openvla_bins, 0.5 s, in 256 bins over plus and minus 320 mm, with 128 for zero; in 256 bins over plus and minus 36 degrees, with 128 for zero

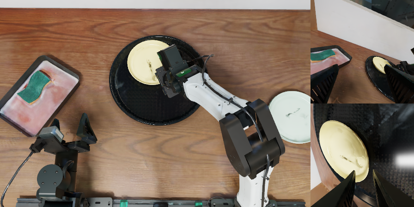R 31 -84 911, -23 -9 97, 42 89 19, 35. L -238 47 725, -5 -91 41, 94 -18 -29, 92. Camera 885, 0 -33 -94

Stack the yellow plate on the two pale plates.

128 130 134 125 131 127 98 128 128 128 128 128 128 255
